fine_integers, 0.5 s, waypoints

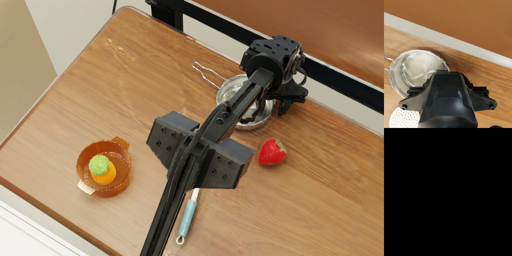R 431 0 24, -1 -1 -100, 35 -94 0, 25. Camera -22 -110 857, 38 22 -90, 50 -87 0
43076,34,2445,30876,5537,-164,2547

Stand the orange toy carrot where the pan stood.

41214,1273,8445,30863,5513,-119,2610
